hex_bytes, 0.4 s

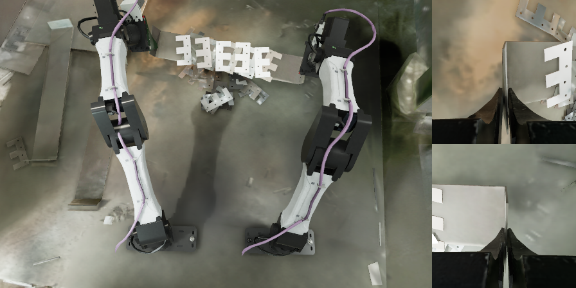R 293 805 518, 2 82 57, 98 9 -17, 2. L -200 794 607, 41 66 62, 91 -35 -23, 7. Camera 890, 1 95 31, 100 -1 0

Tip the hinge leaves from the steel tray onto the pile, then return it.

68182D7757508AC85AFFF76880185F6EB8D680EFFF
